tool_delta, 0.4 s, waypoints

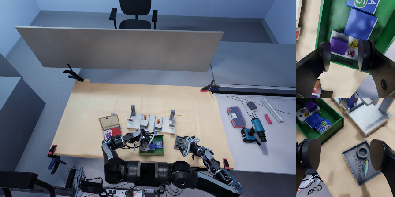R 235 1089 376, -60 52 60, 71 0 70, 75. L 8 1170 414, 27 95 13, 33 3 -94, 42. Camera 1255, 1 83 55, 100 -1 0

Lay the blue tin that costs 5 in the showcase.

R500500500500500500501 L558533532486496535501
